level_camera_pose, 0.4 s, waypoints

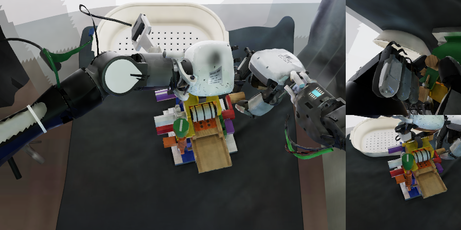R 122 765 342, -70 70 -13, 20 2 -98, 17, tips 16 96 79, 17 52 83, 20 76 14, 36 76 4, 53 77 -6. L 35 696 346, 11 98 -17, 96 -6 25, 0, tips 43 -81 56, 37 -54 60, 22 -65 6, 36 -66 -10, 51 -64 -22. Camera 843, -2 93 37, 100 2 0
R531691336430570487520502402017t500500500i500500500m500500500r500500500l500500500 L509674336511598483596494525000t500500500i500500500m500500500r500500500l500500500

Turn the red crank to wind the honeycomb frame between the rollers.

R531696334431571486521501402000 L507680332505597477597501523000t500499500
